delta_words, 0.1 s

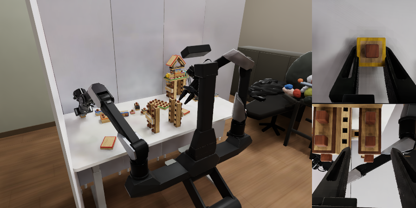R 160 447 1044, -63 70 -33, 46 0 -89, 50. L -493 593 1147, -40 71 58, 83 0 56, 31. Camera 613, 0 41 91, 100 0 0

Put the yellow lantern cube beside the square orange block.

R right 2 away 1 tipaway 0 open 2 L right 11 up 30 near 4 cw 1 close 31
